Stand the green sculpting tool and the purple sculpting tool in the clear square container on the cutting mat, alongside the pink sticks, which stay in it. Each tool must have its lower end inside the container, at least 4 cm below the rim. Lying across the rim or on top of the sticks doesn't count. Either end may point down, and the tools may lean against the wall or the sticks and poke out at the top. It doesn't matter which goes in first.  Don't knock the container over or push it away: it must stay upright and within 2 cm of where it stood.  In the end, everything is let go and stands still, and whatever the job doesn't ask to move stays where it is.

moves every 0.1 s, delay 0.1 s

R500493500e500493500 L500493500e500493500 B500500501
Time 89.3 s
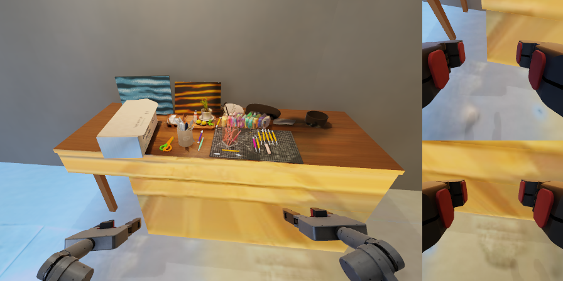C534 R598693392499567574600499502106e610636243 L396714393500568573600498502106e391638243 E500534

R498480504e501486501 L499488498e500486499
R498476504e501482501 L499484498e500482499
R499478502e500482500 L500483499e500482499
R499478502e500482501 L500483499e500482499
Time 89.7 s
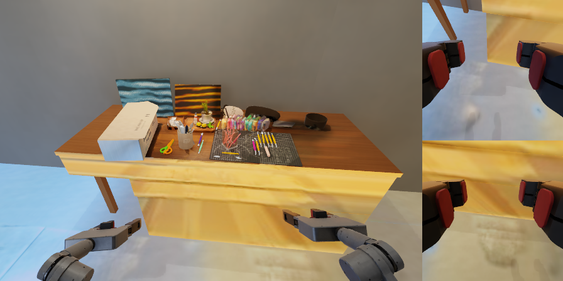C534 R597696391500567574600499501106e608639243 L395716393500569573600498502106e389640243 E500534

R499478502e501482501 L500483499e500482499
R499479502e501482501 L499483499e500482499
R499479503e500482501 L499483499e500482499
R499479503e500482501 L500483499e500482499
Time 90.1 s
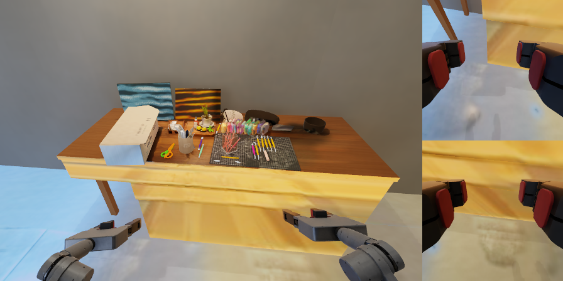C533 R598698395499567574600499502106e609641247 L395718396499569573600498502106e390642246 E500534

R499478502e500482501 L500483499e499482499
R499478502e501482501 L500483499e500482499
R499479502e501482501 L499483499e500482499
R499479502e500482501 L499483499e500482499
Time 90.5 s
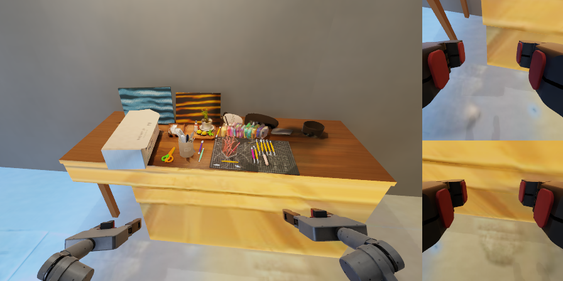C534 R602691395500567574600499501106e613634247 L399711397500569573600498502106e393636247 E500534

R499478502e500482501 L499483499e500482499
R499478502e501482501 L500483499e500482499
R499479503e501482501 L500483499e499482499
R499479503e500482501 L499483499e500482499
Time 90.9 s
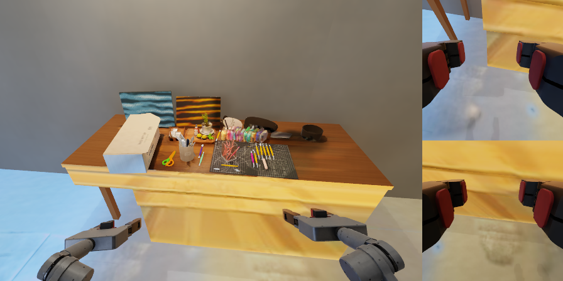C535 R602698390499567574600499502106e613642241 L399718390499569573600498502106e394643240 E500534

R498478502e500482501 L499483499e500482499
R499478502e500482501 L500483499e500482499
R499479502e500482501 L500483499e500482499
R499479502e501481501 L500483499e500482499
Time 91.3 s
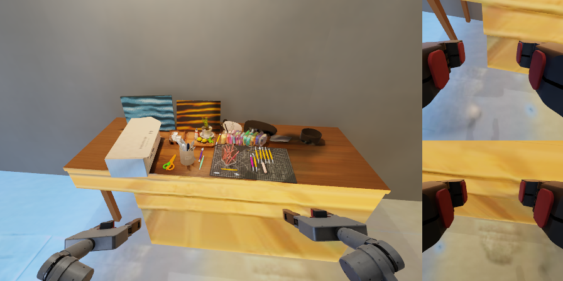C534 R600691390499567574600499501106e611634242 L397711391500569573600498502106e392636242 E500534

R499478502e501481501 L499483499e500482499
R499478502e500482501 L499483499e500482499
R499479502e500482501 L500483499e499482499
R499479503e501482501 L500483499e499482499
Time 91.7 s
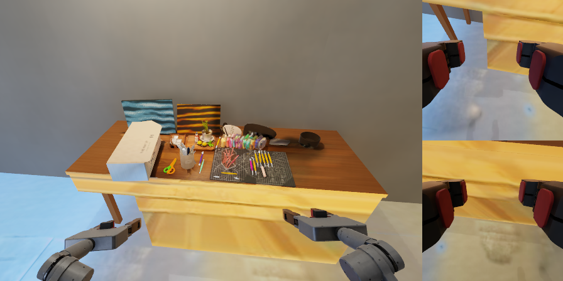C535 R600699396499567574600499502106e611642247 L397719396499569573600498502106e392644247 E500534

R499485503e501489501 L499490499e500489499
R499492502e500496501 L499497499e500496499
R499496502e500499500 Le500499499
R499496502e500499501 Le500499499
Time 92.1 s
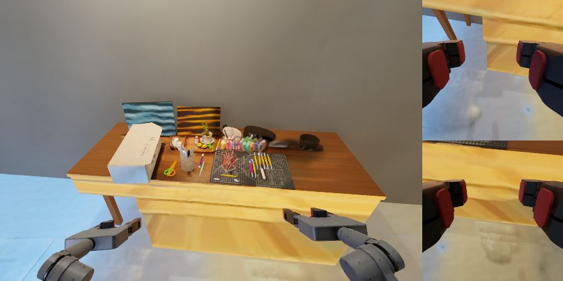C534 R599697389500567574600499501106e609640239 L397717390500568573600498502106e390642240 E500534

R499496502e501499501 Le500499499
R499496502
R499497502
R499498501
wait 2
R505496493503505499500
R509492485507510498500
R514489475511515496500e468500449
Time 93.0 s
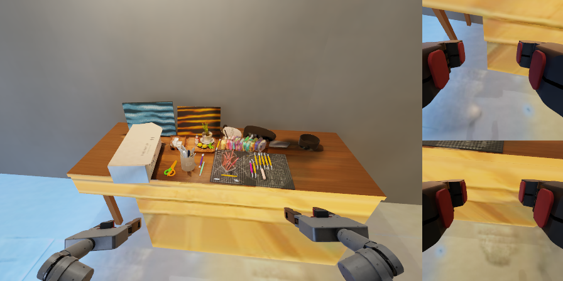C534 R600695387504564577600498496106e606640235 L396717390500568573600498502106e390642240 E500534

R519484469514519495500e459494444
R519483467515520494500
R516483467514520494500
R516485466514520495500e483492482
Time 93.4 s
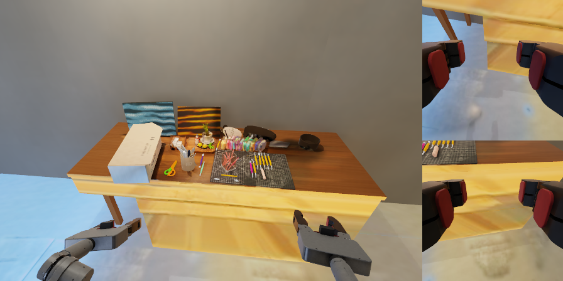C534 R608689375531547583595496468106e589639216 L396717390500568573600498502106e390642240 E500534

R518480468515519493500e501499500
R519481471513517493500
R515484476512515495500
R509488485508511497500e500503520
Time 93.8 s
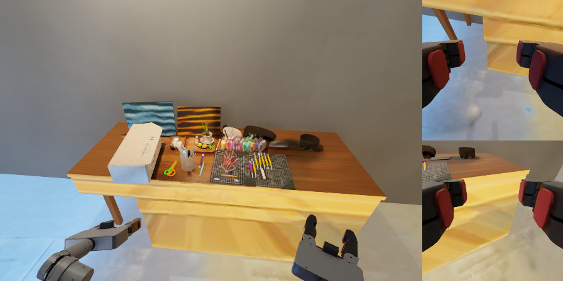C534 R616684361556528578582497443106e584637214 L396717390500568573600498502106e390642240 E500534

R505490492505506498500e506504517
R504496496503503499500
R501499499
hold
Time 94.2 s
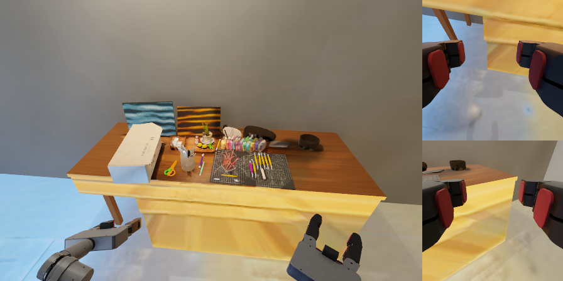C534 R617681358563521575577500436106e584638220 L396717390500568573600498502106e390642240 E500534

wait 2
B502500506
B504500512
B507499517
B508499520
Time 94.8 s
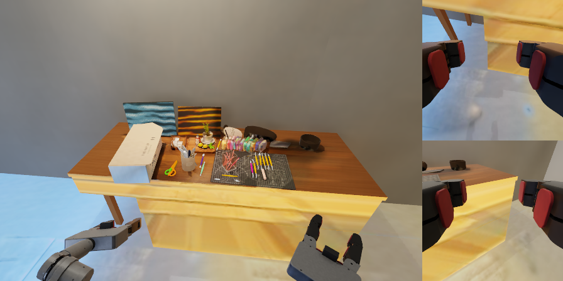C534 R617681358563521575577499436106e584638220 L396717390500568573600498502106e390642240 E500534

B509499522
B510499522
B510499523
B510499523
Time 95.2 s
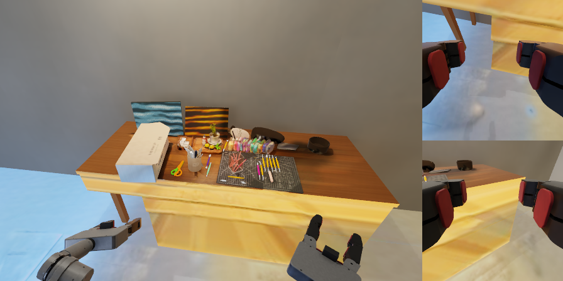C534 R615682360561521576578499438106e585640221 L393718387498568573600498504106e391643237 E500534

B509499523
B509499523
B509499523
B510499523
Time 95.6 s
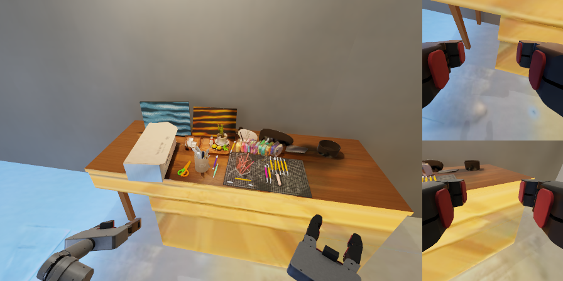C533 R614678365562521575577499436106e583635227 L393714396499568573600498503106e389639246 E500534

B510499523
B510499523
B510499523
B509499523
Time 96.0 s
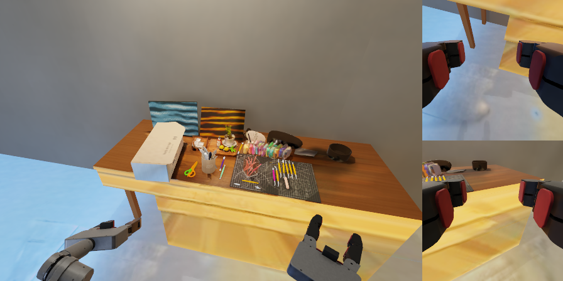C534 R620676366563521575577499436106e587634228 L399712397500568573600498502106e393637248 E500534

B509499523
B509499523
B510499523
B510499523
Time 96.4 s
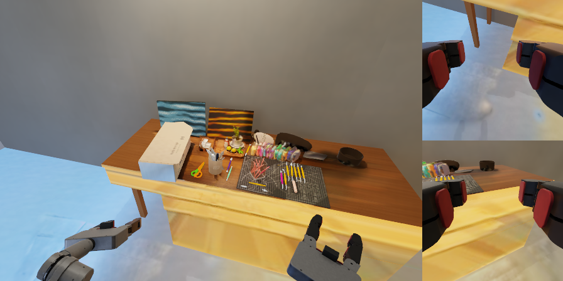C533 R619680363563521575577499436106e586637225 L398716395500568573600498502106e392641245 E500534

B510500523
B510500523
B510500523
B510500523
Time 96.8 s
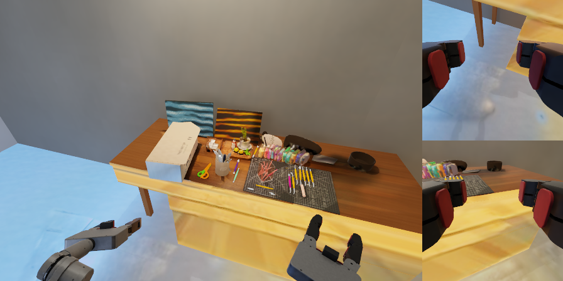C534 R617680362562521576577499437106e586637223 L396716392499568573600498503106e392641242 E500534

B510500523
B509500523
B509500523
B509501523
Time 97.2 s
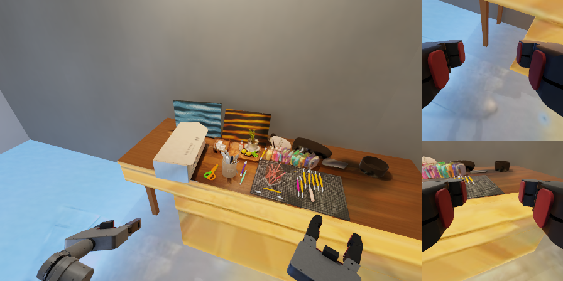C534 R617679363562521576577499437106e586637225 L396715393499568573600498503106e392640243 E500534

B510501523
B510501523
B510500523
B510500523
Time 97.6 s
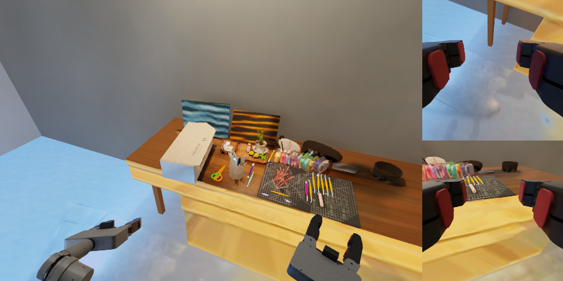C534 R617679362562521576578499437106e586636224 L396715392499568573600498503106e392640242 E500534

B510500523
B510500523
B510500523
B510500523
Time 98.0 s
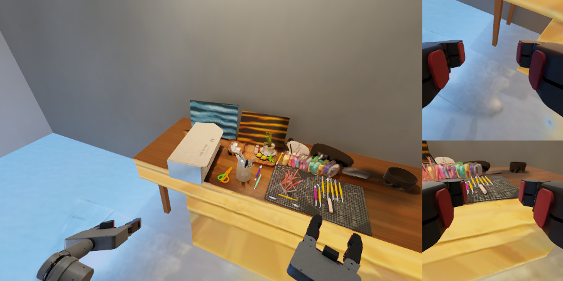C534 R616674362562521575577499436106e584631224 L395710393500568573600498502106e390635243 E500534

B510500523
B510500523
B510500523
B510501523
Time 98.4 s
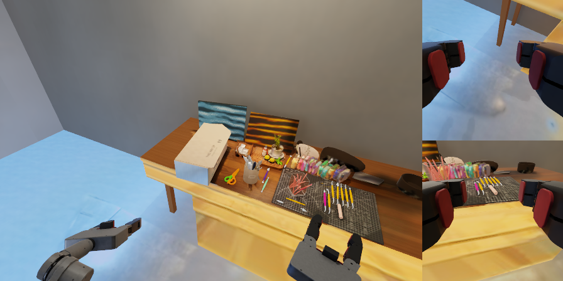C534 R616677361563521575577499436106e584635223 L396714393500568573600498502106e390638243 E500534

B510501523
B510500523
B510500523
B510500523
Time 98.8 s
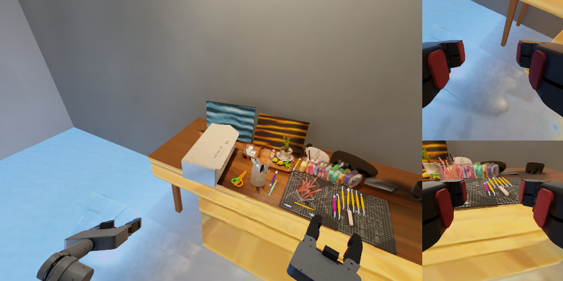C533 R617677364562521576578499437106e586634226 L396713393499568573600498503106e392638243 E500534

B510500523
B510500523
B510500523
B509500523
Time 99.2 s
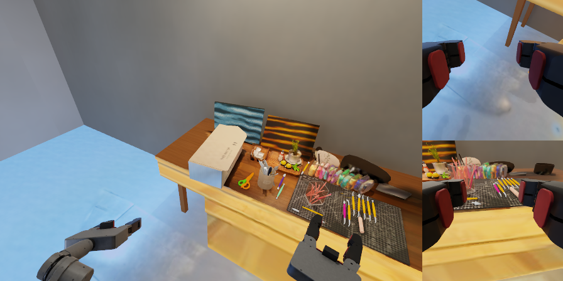C533 R617675364563521575577499436106e585633226 L396711395500568573600498502106e391636246 E500534

B509500523
B509500523
B510500523
B510500523
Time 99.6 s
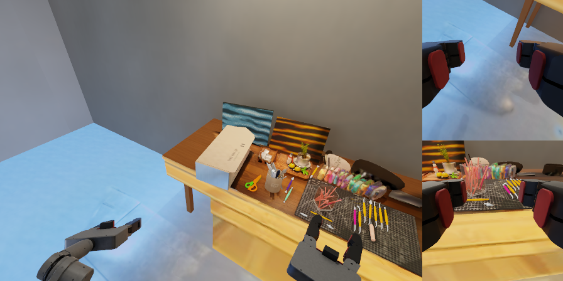C534 R615682361562521576577499437106e584640222 L394719390499568573600498503106e390643241 E500534

B510500523
B510500523
B510500523
B510500523
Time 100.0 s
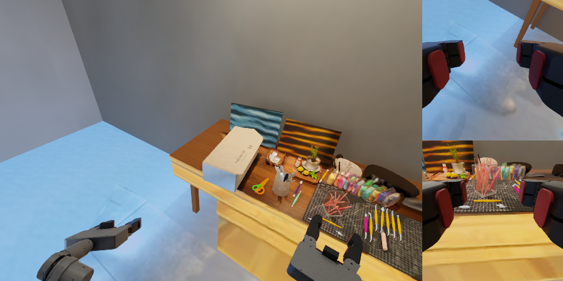C534 R616680362562521576577499437106e585637224 L395716392499568573600498503106e391641242 E500534

B510500523
B510500523
B510500523
B510500523
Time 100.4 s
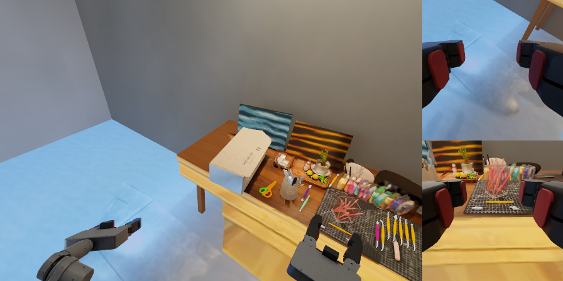C534 R614676361562521575577499436106e582634223 L393713392500568573600498502106e388637242 E500534

B510500523
B510500523
B510500523
B510500523
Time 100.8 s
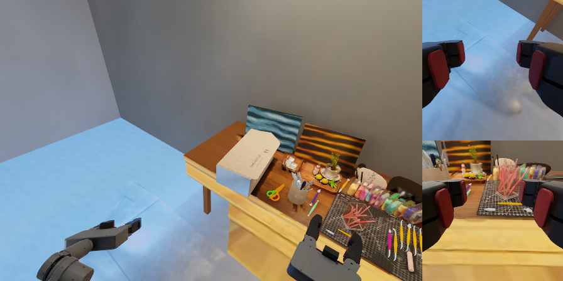C533 R618677361562521575577499436106e586634223 L397713392499568573600498502106e392638242 E500534

B510500523
B510500523
B510500523
B510500523
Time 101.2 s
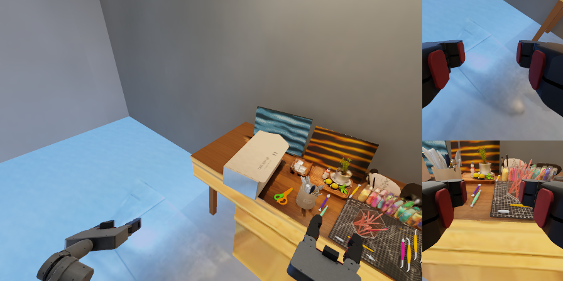C534 R617677361562521575577499436106e585635222 L396713392500568573600498502106e391638242 E500534

B510500523
B510500523
B508500518
B506500512
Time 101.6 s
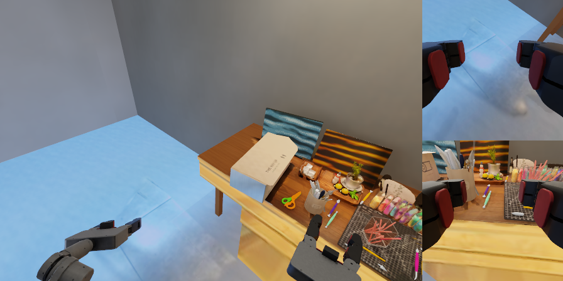C535 R619679363562521576578499437106e588637224 L398715392499568573600498503106e394640243 E500534

B503500507
hold
hold
hold
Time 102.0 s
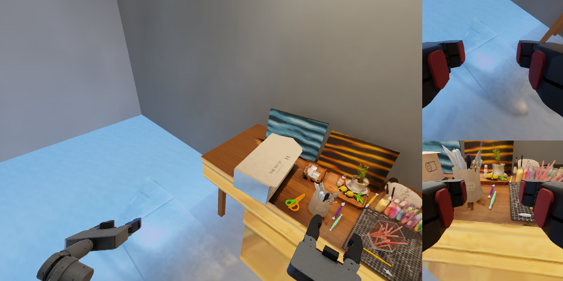C535 R620679362562521576577499437106e588637224 L399715392499568573600498503106e394640243 E500534

hold
hold
E285526
E285526
